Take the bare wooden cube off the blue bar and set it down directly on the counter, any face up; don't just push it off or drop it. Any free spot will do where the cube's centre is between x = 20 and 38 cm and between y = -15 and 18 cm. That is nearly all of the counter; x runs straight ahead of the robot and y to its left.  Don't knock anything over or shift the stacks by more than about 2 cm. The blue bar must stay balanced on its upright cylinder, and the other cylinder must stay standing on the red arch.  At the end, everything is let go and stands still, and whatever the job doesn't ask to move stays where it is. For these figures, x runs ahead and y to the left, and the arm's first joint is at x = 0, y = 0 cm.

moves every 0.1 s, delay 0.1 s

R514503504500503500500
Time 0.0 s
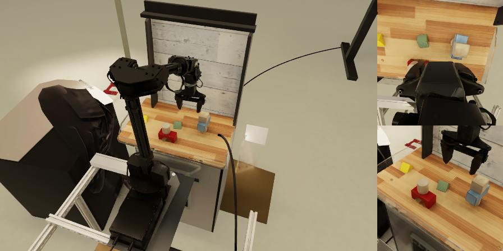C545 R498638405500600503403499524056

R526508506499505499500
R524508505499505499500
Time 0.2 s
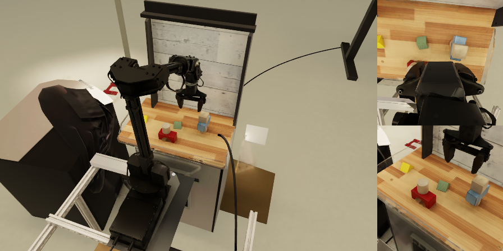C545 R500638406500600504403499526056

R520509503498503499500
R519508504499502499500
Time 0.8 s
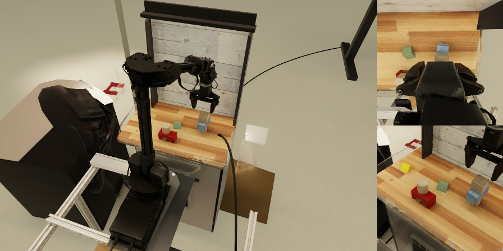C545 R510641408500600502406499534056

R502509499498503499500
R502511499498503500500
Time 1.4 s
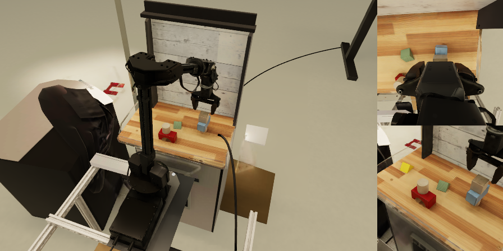C545 R511643408499600502407499538056

R498503500
R499503499
R500503499
R500503499
R500503499
R500503499
R500503499
R499503500
R499503500
R500503499
R500503499
R500503499
R500503499
R500503499
hold
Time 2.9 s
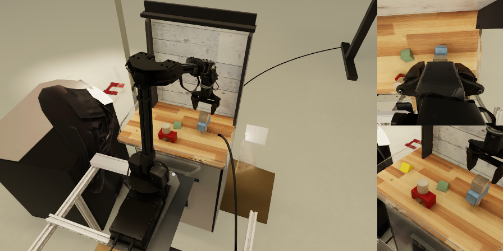C545 R511643408500600502408499538056

hold
hold
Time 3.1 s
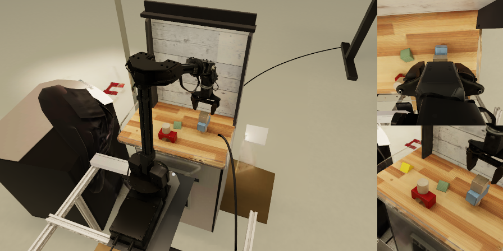C545 R511643408500600502407499538056

hold
R499510499
R498520497499500501500
R498522497
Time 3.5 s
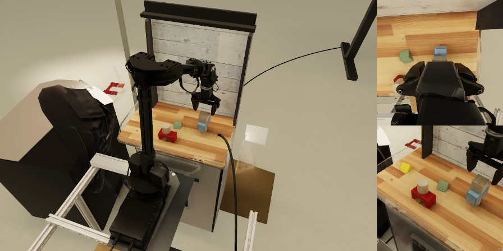C545 R511645408501600503407499538056

R498521498
R499514499
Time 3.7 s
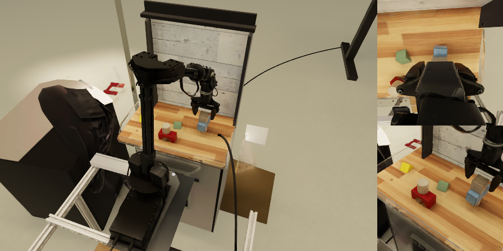C545 R511649408500600502408499538056

R498508499
R500501502500500500487
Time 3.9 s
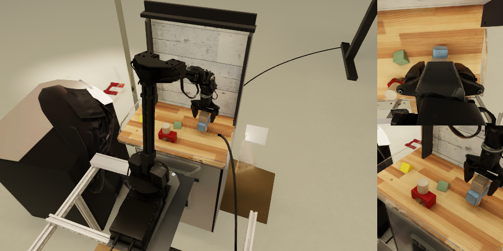C545 R511652408500600501408500538056

R500497503501500500487
R500497502501500500460
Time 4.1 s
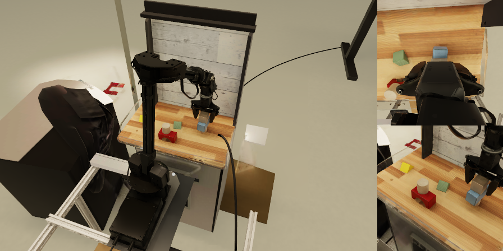C545 R511652408500600502408500538048

R500498502500500500460
R500499502500500500469
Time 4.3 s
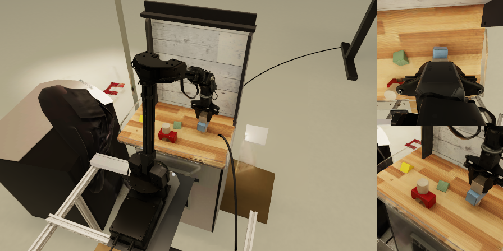C545 R511652408500600502408500538030

R500499501500500500472
R499499501500500500472
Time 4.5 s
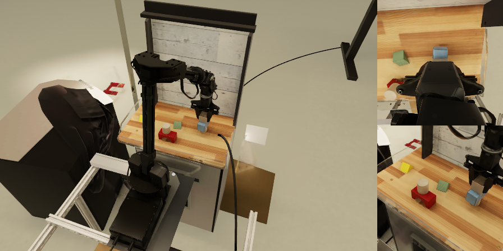C545 R511652408500600502408500538029

R499499501500500500472
R502490505502500499490
R504481508505500498490
R502476505502500499490
R499472501499500501490
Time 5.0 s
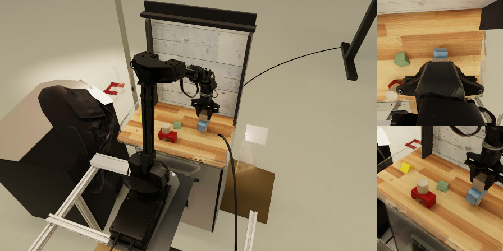C545 R511649409501600503408500538029

R499485500
R500498500499500500490
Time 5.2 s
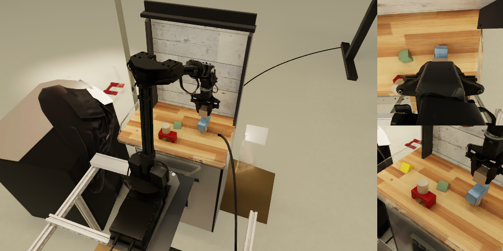C545 R511645408500600502407499538029

hold
hold
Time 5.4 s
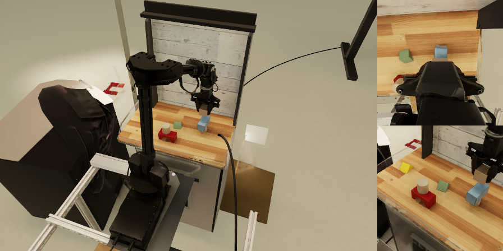C545 R511644408500600502407500538029

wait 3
R498499490
R496499479
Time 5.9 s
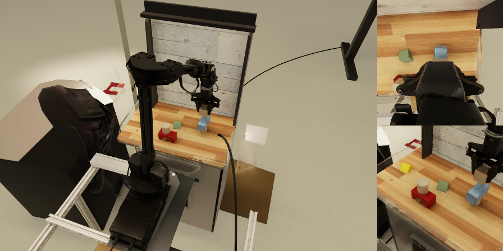C545 R511644408500600502408500538029

R493503470
R491507466
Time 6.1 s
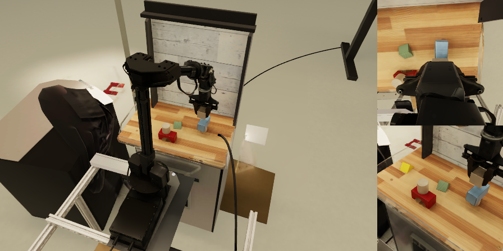C545 R509645404500600501407499538029

R494508470
R495515473
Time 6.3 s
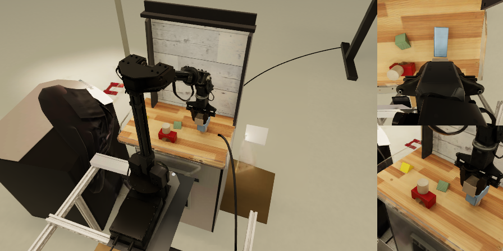C545 R507647398500600500407500538029

R495523475
R494524476
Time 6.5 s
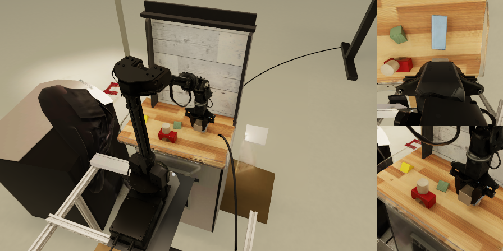C545 R506650393500600501407500538029

R497524485500502501490
R499525493
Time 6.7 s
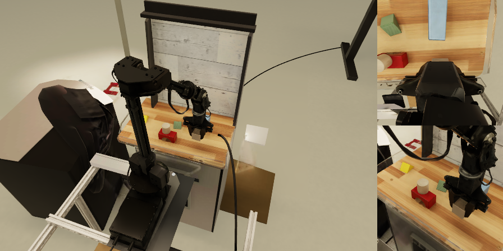C545 R505655389501600501407500538029

R499523496
R498521494498501502490
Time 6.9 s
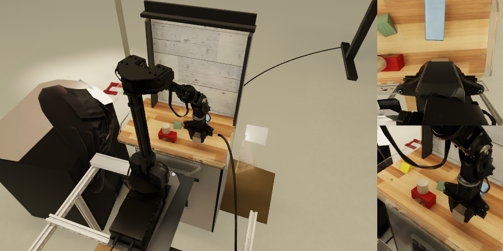C545 R505659389502600502407501538029

R499512496
R499510496
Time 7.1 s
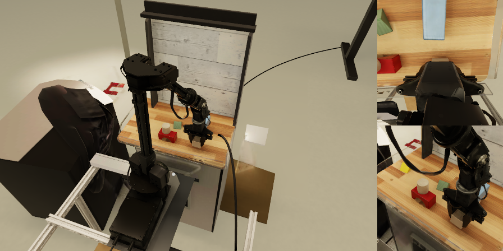C545 R505662388501600501407501538029

R499511497
R499511496
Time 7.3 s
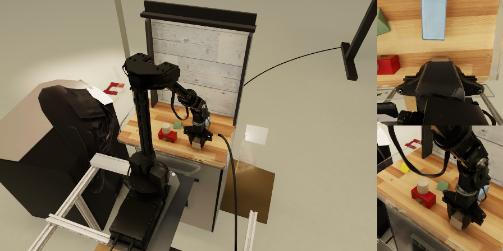C545 R505664388501600501407501538029

R499510496
R499508497
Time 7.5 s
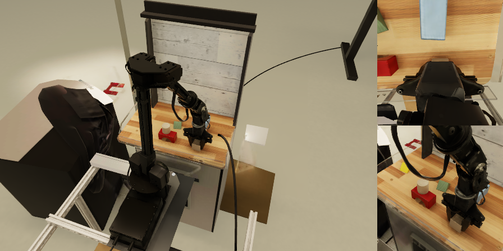C545 R505665388501600500407501537029

R500502501
R501497504502500500490
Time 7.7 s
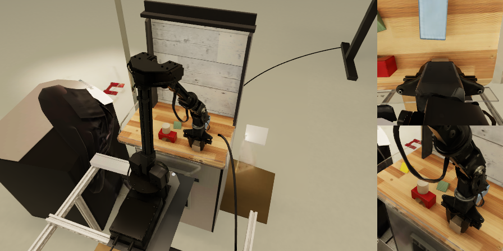C545 R505666388501600500407501537029

R501498503
hold
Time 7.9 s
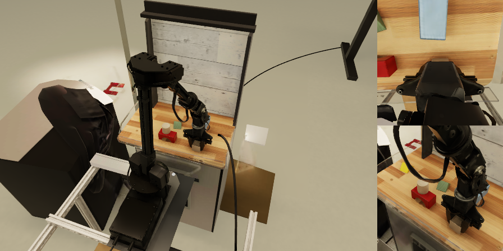C545 R505666388501600500407501537029

hold
hold
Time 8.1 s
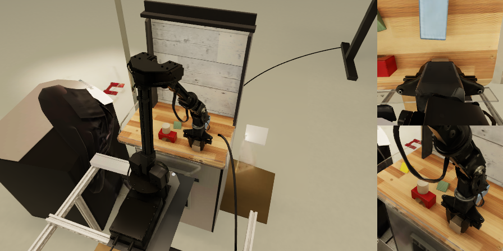C545 R505666388501600500407501537029

R500500501501501501528
R500500501500501501528
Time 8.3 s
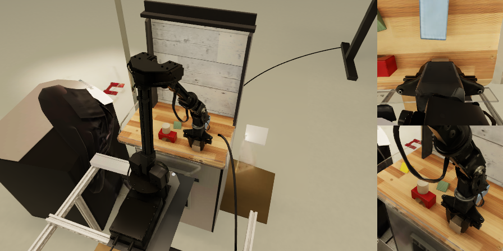C545 R505666388501600500407501537031

R500500500500500500523
R501500501501501500505
